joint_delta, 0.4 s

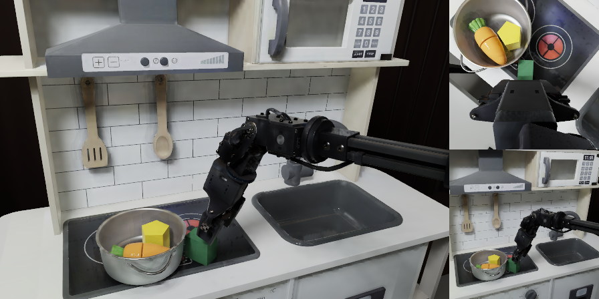R joints 18 -9 16 6 64 -21, 286 107 66, 28 20 -94, 60 -80 1, 39. Camera -101 287 351, 83 -40 -38, -42 -91 4

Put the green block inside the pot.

R502517512502474498499
